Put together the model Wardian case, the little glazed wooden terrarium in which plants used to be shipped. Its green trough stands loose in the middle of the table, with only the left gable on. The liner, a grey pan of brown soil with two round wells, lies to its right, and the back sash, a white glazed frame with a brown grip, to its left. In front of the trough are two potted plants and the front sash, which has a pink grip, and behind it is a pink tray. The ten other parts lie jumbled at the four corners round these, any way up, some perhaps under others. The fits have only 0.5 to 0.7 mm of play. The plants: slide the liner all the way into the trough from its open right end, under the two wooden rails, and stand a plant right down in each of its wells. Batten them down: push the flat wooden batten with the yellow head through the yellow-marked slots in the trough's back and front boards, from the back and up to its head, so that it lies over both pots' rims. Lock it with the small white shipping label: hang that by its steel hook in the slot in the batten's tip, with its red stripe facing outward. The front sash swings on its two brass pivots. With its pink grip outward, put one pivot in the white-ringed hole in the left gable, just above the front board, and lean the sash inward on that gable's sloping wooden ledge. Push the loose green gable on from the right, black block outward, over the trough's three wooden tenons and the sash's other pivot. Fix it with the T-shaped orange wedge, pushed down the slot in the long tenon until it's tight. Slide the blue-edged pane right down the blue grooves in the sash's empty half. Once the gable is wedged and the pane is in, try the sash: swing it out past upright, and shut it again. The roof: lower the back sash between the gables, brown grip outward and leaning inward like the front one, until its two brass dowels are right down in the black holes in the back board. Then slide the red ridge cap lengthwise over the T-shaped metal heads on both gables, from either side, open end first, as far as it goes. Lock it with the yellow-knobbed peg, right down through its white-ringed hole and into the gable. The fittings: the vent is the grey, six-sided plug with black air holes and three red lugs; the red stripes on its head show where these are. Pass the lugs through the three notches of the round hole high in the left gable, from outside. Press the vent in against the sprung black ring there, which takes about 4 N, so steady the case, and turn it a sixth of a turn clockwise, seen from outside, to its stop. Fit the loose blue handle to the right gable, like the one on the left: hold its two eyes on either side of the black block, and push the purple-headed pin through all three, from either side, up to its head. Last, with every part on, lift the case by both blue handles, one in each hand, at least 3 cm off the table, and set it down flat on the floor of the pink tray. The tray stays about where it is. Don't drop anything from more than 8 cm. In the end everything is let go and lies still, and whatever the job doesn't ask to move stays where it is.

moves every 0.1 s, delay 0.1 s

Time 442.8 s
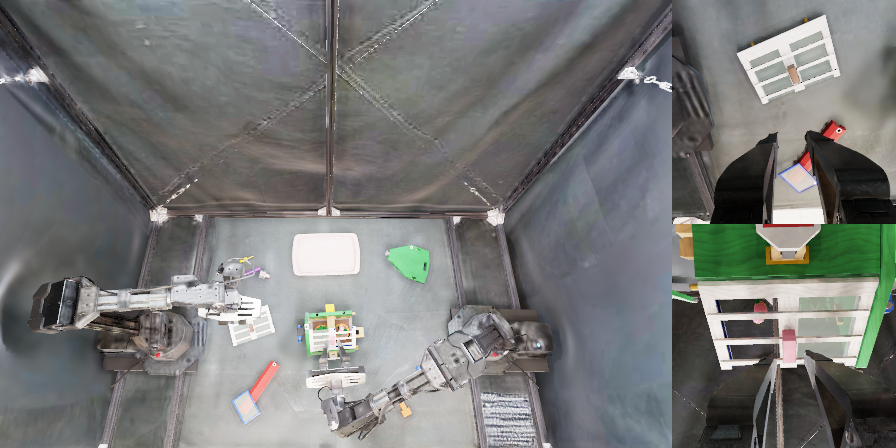C564 R500780291492543590400497492020 L435772304499600500600501499021

R499472506496508492500
R499474522494510491500
R500479535492511490506
R501482542492512490506
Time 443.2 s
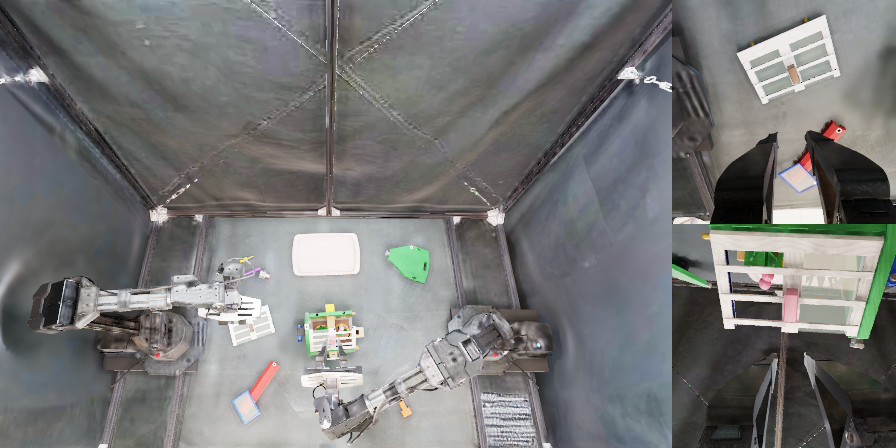C564 R500771295505548587400508501022 L435772304499600500600501499021

R501486532493509493500
R503490531492508494500
R504492532491508493500
R504493532491508493500
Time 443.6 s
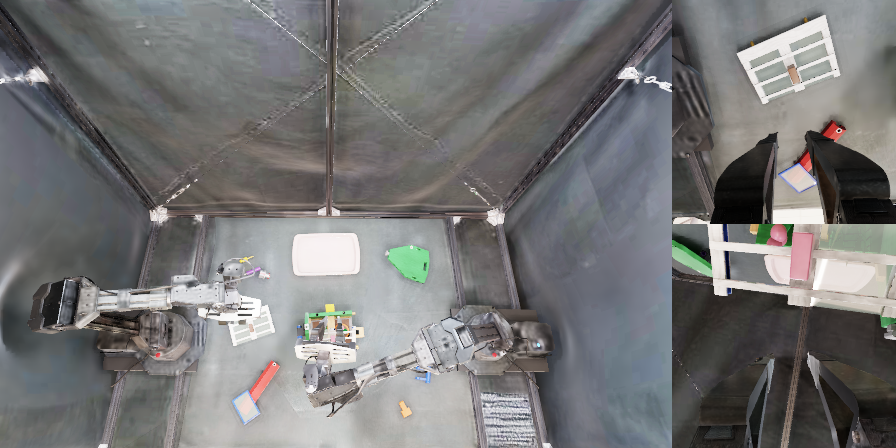C564 R500768306517554582402517509025 L435772304499600500600501499021

R506494536491509493506
R508498537489509493506
R507500533490508493500
R508503534489508494500
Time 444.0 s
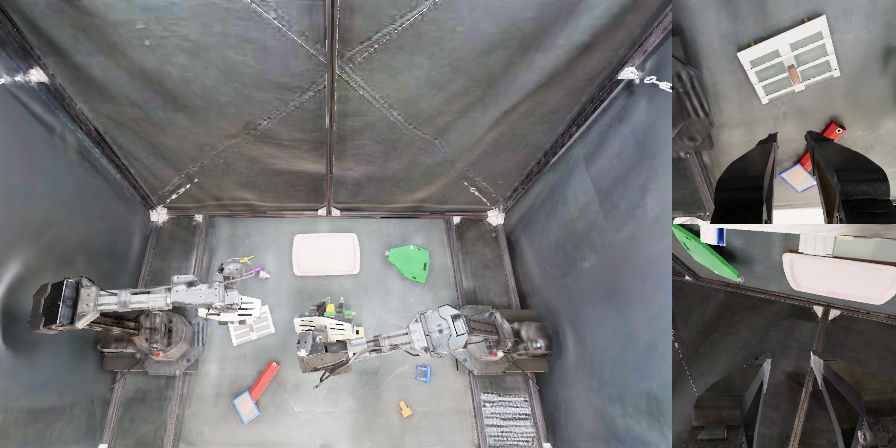C564 R502766320532561572406528518031 L435772304499600500600501499021

R510505535488508494500
R510504533489507495500
R512507534488508495506
R514508533487507494506
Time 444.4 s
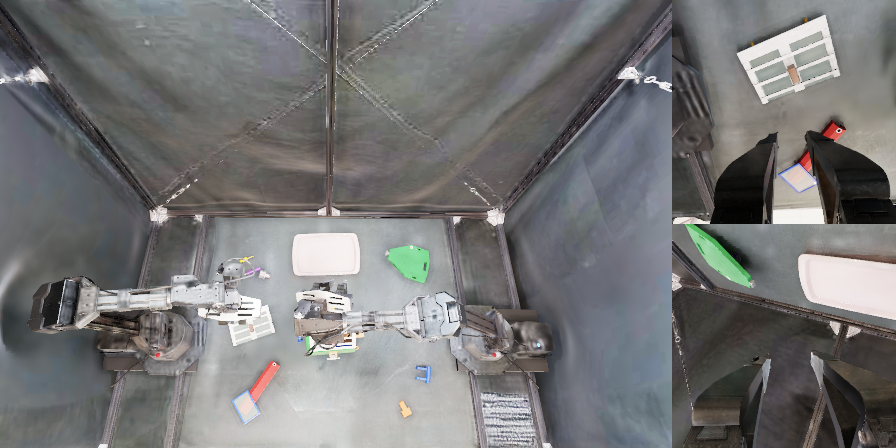C564 R505768332542567561410537522033 L435772304499600500600501499021

R513508530488507495500
R515510531488507496500
R517512531487508496500
R515512528487507496500
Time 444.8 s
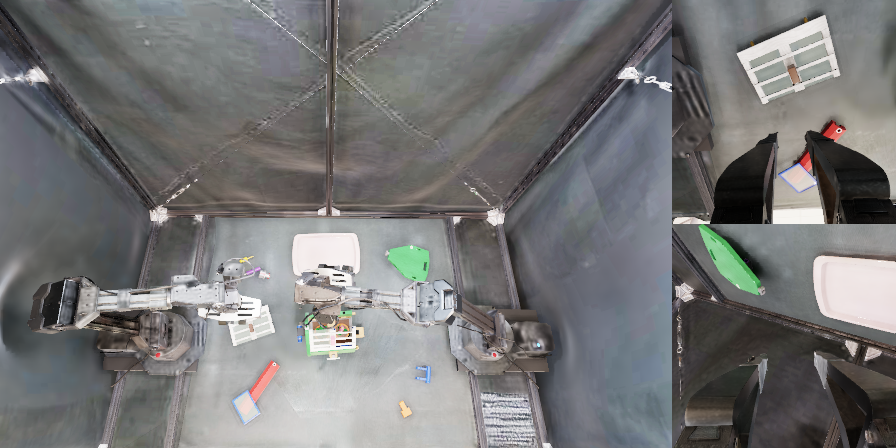C564 R510771342550572549414544524036 L435772304499600500600501499021

R518514528486507496507
R520516527486507496507
R518514523487506497500
R521517522486507497500
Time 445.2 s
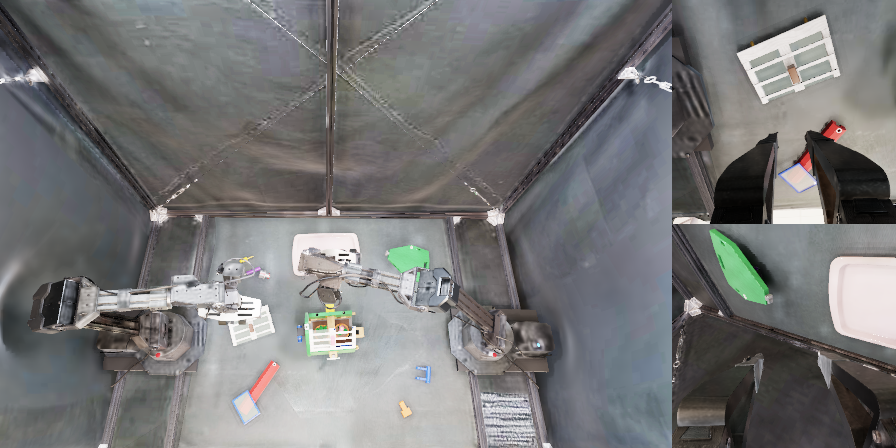C564 R517777354558575531419553524043 L435772304499600500600501499021

R523519521485508497500
R520517517487506497500
R524520515486507496500
R527523513485507496500
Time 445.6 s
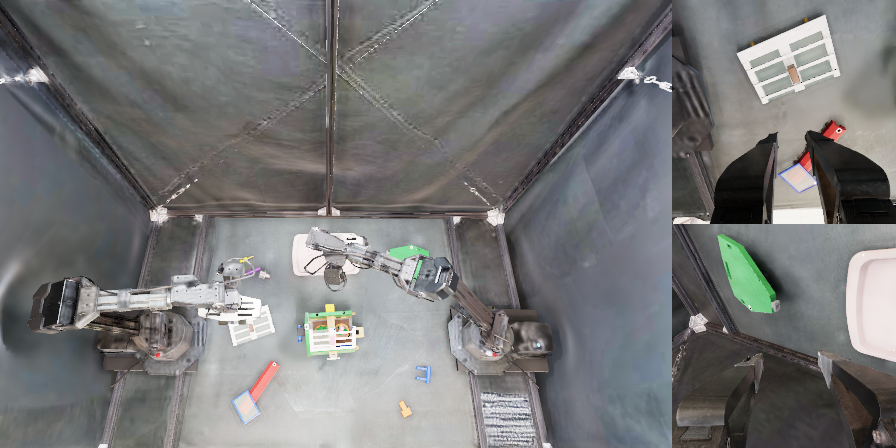C564 R523781361562577516422558523043 L435772304499600500600501499021

R523520509486506496500
R523520508487507497500
R522519504488506497500
R520518501489505497500
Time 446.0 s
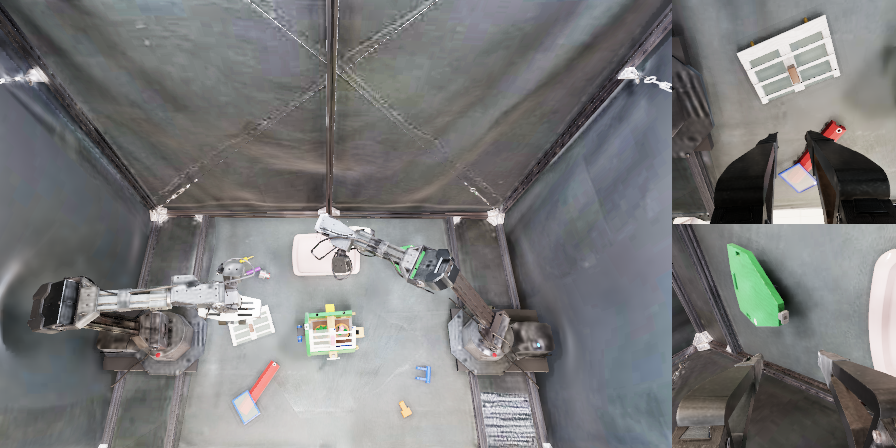C564 R531788366565576500426564521043 L435772304499600500600501499021

R517515502491504498500
R513512500493503499500
R510510499494502499500
R509509498495501499500
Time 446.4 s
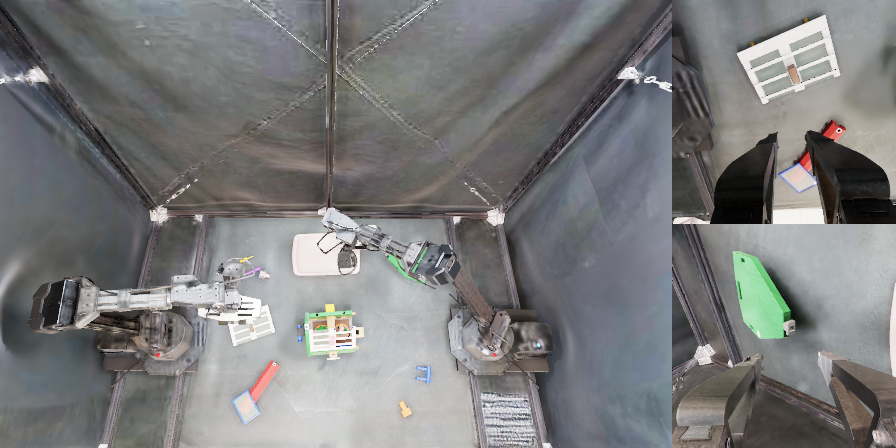C564 R536793367567574491428567520043 L435772304499600500600501499021

R508508497495501499500
R508507497496500500500
R508507497496501500500
R508505497496501500500
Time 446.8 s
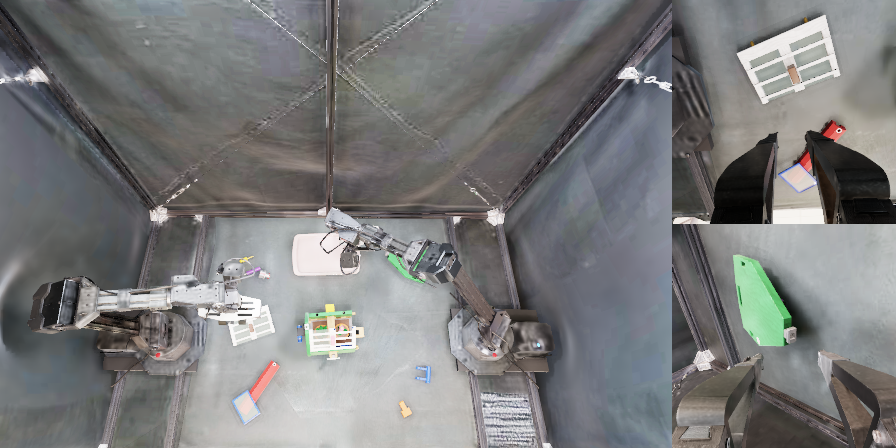C564 R538796367567573488430568519043 L435772304499600500600501499021

R507502498497501500500
R504500498
R502498498
R501497498
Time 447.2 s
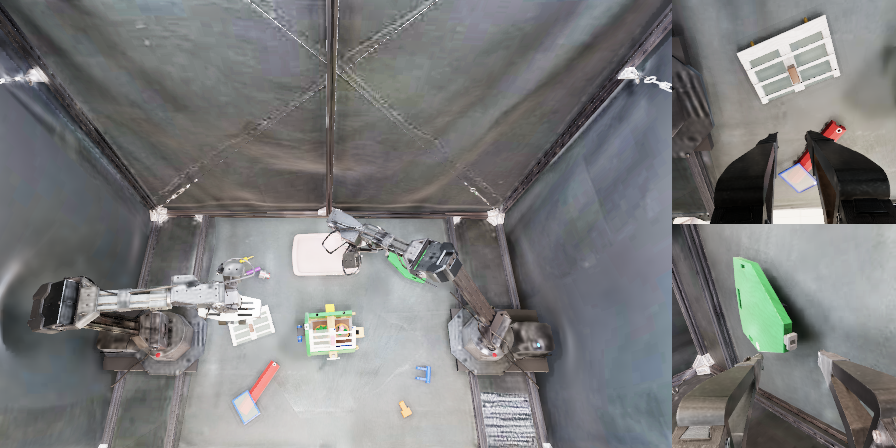C564 R540798367568572486430569518043 L435772304499600500600501499021

R500496498
R500496499
R500496499
R501497500
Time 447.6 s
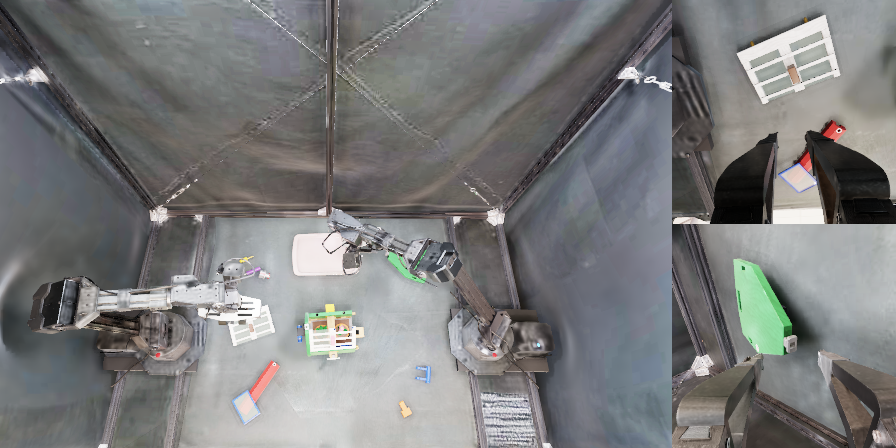C564 R540798366568572485430569517043 L435772304499600500600501499021

R500498500
hold
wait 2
R505505499
R510510498
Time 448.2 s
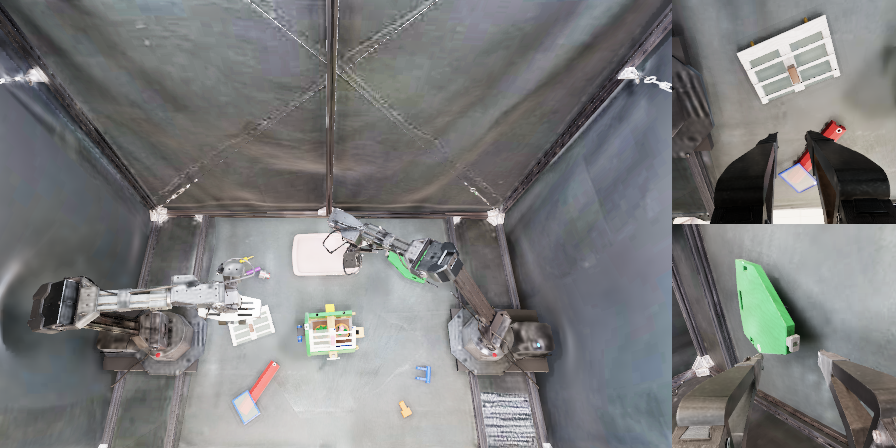C564 R540797366568572485430569517043 L435772304499600500600501499021

R513512498
R510510499
R508508499
R506508499
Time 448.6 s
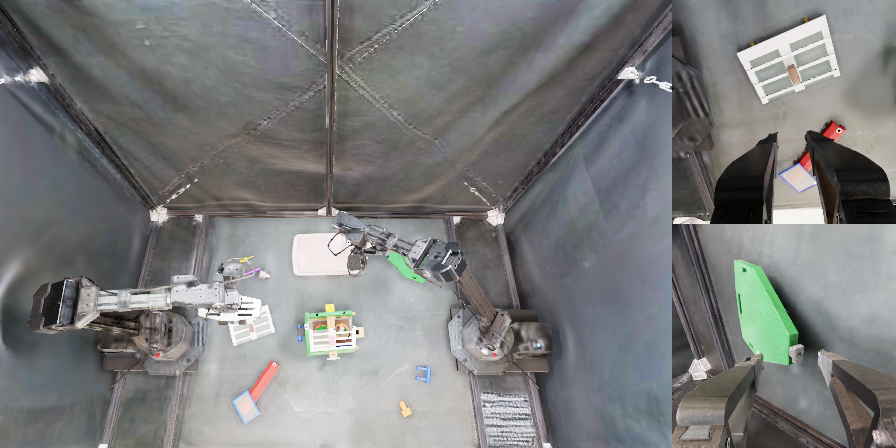C564 R544800365568572485430569516043 L435772304499600500600501499021

R507508499
R507508499
R507507499
R507508499
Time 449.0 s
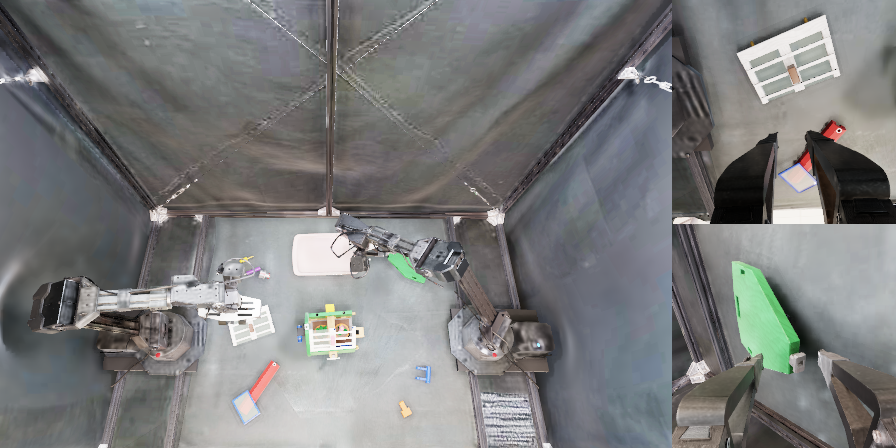C564 R546803365567572485430569516043 L435772304499600500600501499021

R505506499
R503504500
hold
hold
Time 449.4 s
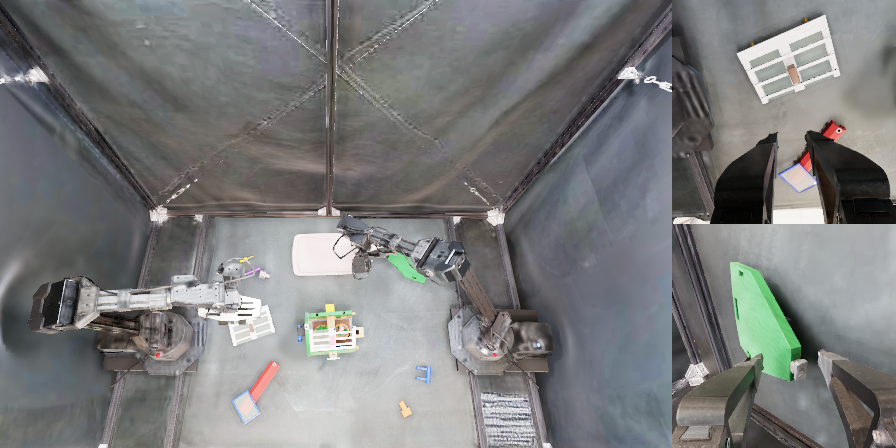C564 R547804365567572485430569517043 L435772304499600500600501499021

hold
hold
hold
hold
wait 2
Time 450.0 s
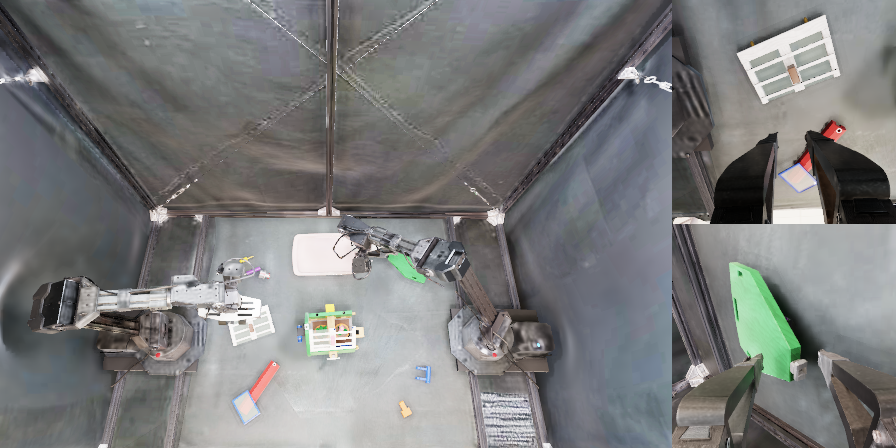C564 R547804365567572485430569517043 L435772304499600500600501499021

R500500500500500500460
R500500500500500500460
R500500500500500500472
R500500500500500500485
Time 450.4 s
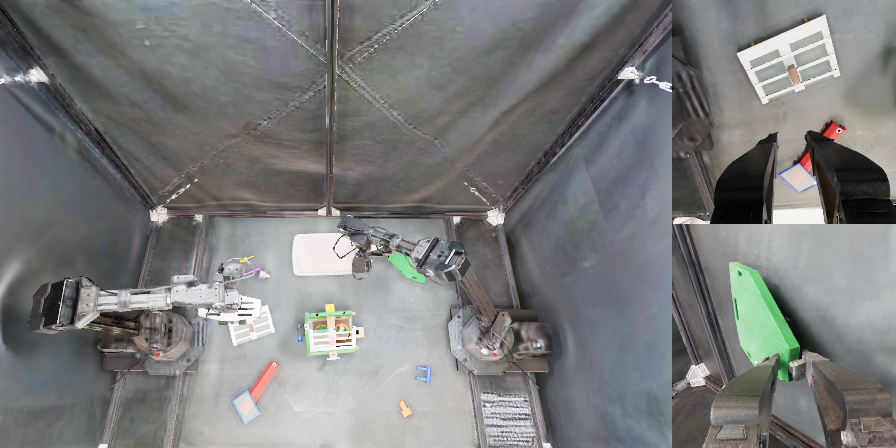C564 R547804365567572485430569518016 L435772304499600500600501499021

R500500500500500500486
R500500500500500500486
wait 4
R503492499
R505483498
R508474498
R510469498500500501487
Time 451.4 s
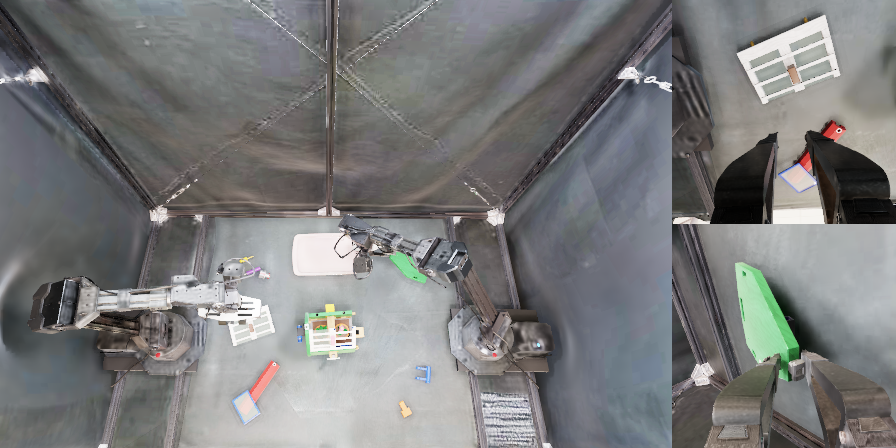C564 R549801364568572485430569518014 L435772304499600500600501499021

R513469496500499501489
R516470495499499501491
R517473495499499500491
R517474496499500499492
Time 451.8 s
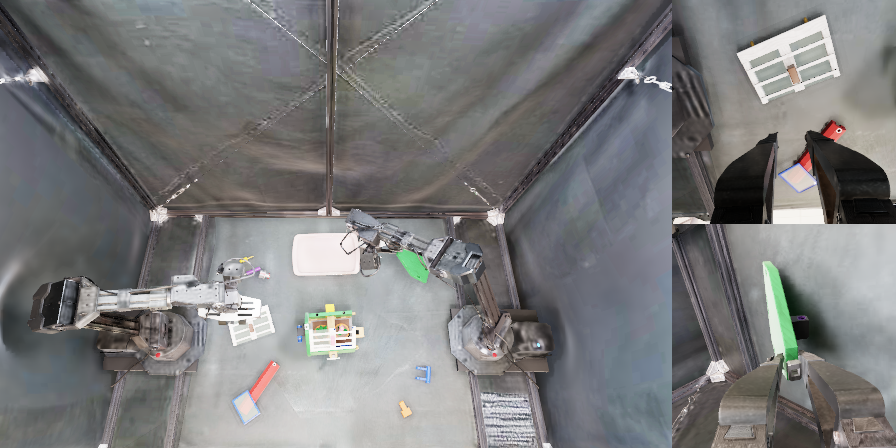C564 R553791363567573485429568518009 L435772304499600500600501499021

R511484497
R505491499
R502497499
R502497500
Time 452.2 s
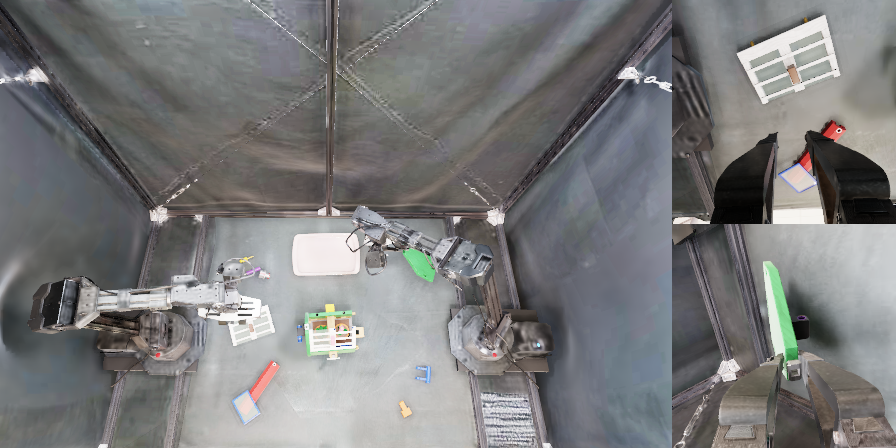C564 R556786362567573484430569518009 L435772304499600500600501499021

R501497500
R501497500
R501498500
hold
hold
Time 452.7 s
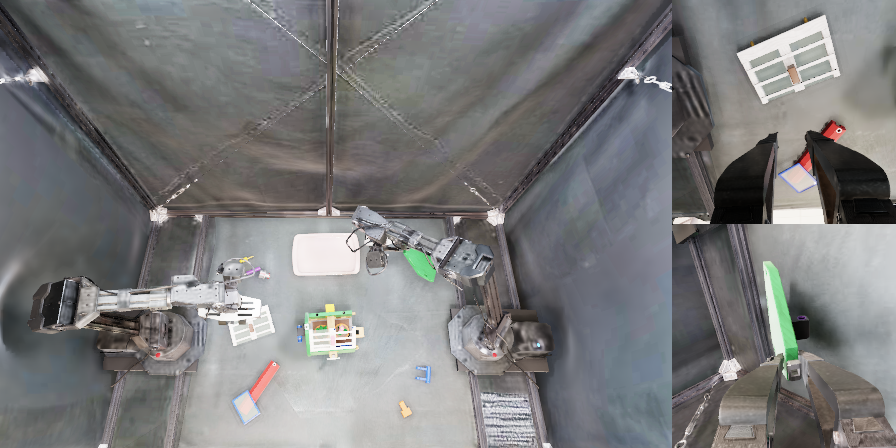C564 R557786362567572485430569517009 L435772304499600500600501499021

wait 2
R499491500
R499481500501500500492
R494473497508504502492
R490471495514509503492
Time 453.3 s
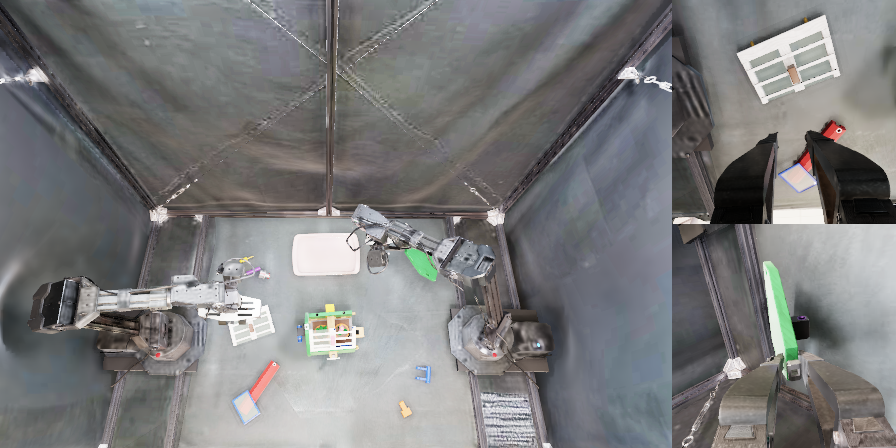C564 R557781362567572485430569520009 L435772304499600500600501499021

R487475493517512503492
R484480490517512503492
R484484488517512504492
R484485488517512505492
